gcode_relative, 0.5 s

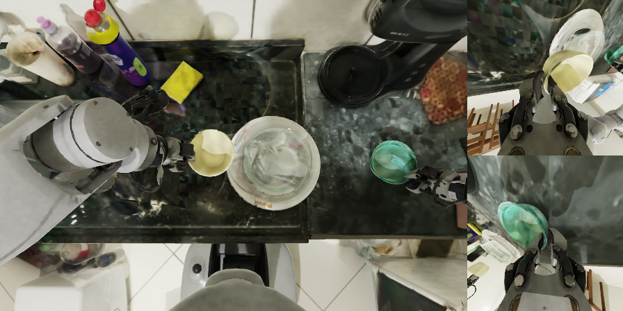R 350 -454 202, 30 30 -91, -64 -64 -42, 7. L 378 110 343, 6 -33 -94, 17 -93 33, 6. Camera 294 0 857, 17 3 -99, 1 -100 -3

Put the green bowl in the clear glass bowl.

T1 G91 G1 X-0.9 Y0.5 Z46.7 A0.1 B0.0 C0.0 S0.0
T2 G91 G1 X0.0 Y0.0 Z0.0 A0.0 B0.0 C0.0 S0.0
